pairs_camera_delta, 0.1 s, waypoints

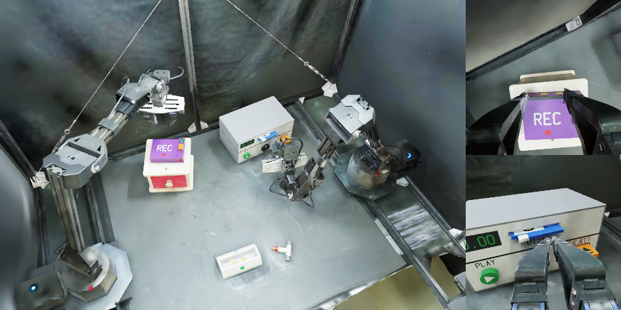R 145 -44 1263, -23 -78 59, 97 -17 15, 0. L -226 -109 1190, -3 36 93, 100 1 3, 42. Camera 1075, 0 -61 -80

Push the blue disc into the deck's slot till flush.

R: position x=-2 y=-4 z=+3 rotation rx=+0.2 ry=+0.3 rz=-0.3 | L: position x=+7 y=+0 z=+17 rotation rx=-2.0 ry=+1.1 rz=-0.2 grip=+1
